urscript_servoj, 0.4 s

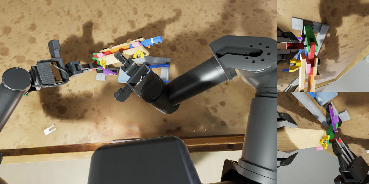R joints 78 -158 -52 -126 -11 67 -9, 513 29 217, 82 43 -39, 12 53 84, 56. L joints -50 56 -56 -88 123 47 12, 517 170 152, 38 -69 -62, -13 -70 70, 16. Camera 146 -2 848, 30 -4 -95, -11 -99 0
servoj([1.3565, -2.7655, -0.9068, -2.1946, -0.1864, 1.1776, -0.1574]) # right
rq_move(121) # right
servoj([-0.8662, 0.9839, -0.9739, -1.5345, 2.1426, 0.8236, 0.2175]) # left
rq_move(217) # left

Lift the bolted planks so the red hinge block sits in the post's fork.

servoj([1.3565, -2.7655, -0.9063, -2.1941, -0.1864, 1.1787, -0.1574]) # right
rq_move(156) # right
servoj([-0.8881, 0.9551, -0.9792, -1.4925, 2.1299, 0.8414, 0.2101]) # left
rq_move(255) # left
